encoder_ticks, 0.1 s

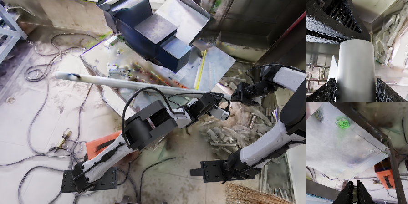R joints -28 109 68 -51 -21 71, 313 -377 17, 14 33 -93, -98 19 -8, 7. L joints -62 148 95 36 -2 71, 318 -313 25, 47 -83 -29, -41 8 -91, 44. Camera -1 54 699, 42 -6 -90, -6 -100 3
1727,3288,2825,1466,1805,2856,7,1338,3728,3126,2460,2020,2859,44

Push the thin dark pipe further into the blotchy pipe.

1684,3306,2866,1427,1813,2808,45,1337,3728,3124,2463,2019,2858,76
